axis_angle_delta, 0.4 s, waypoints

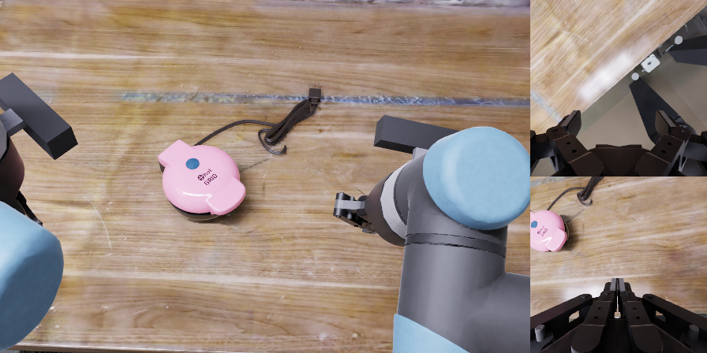R 388 -127 237, 37 12 -92, -9 -98 -17, 1. L 322 250 302, -1 0 -100, -68 -74 1, 85. Camera 22 -12 884, 55 2 -83, 3 -100 0

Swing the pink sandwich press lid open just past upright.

right position: 4.4 8.6 -6.6; rotation: 0.04 -0.56 0.83 32.1; gripper: 0.0
left position: 0.0 0.0 0.0
